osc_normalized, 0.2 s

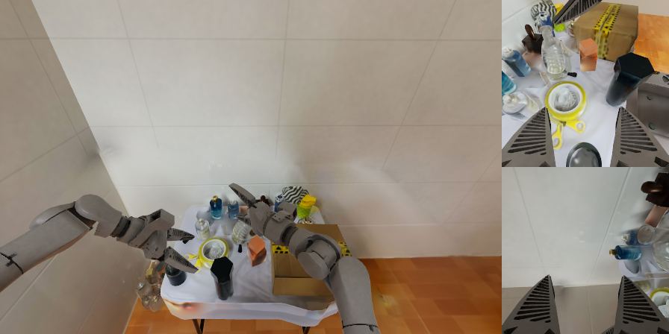R 575 79 251, 74 65 -18, -11 -14 -98, 119. L 460 223 119, 20 -61 -77, -95 -31 0, 119. Base. Camera 44 26 743, 84 0 -55, 0 -100 0

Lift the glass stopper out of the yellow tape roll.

[0.000, 0.000, 0.000, 0.000, 0.000, 0.000, -0.98, 0.000, 0.000, 0.000, 0.000, 0.000, 0.000, -0.98, 0.060, 0.010, 0.000]
